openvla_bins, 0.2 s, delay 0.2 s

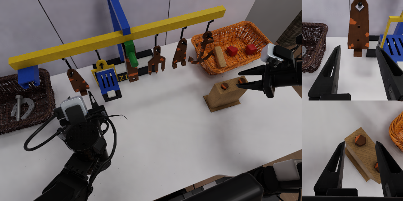R 270 -62 564, -72 4 69, 36 -84 42, 40. L -188 -8 503, -38 -73 56, 92 -34 19, 48. Camera 655, 0 -46 -89

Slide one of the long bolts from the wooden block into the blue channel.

128 128 128 128 128 128 108 128 128 128 128 128 128 122
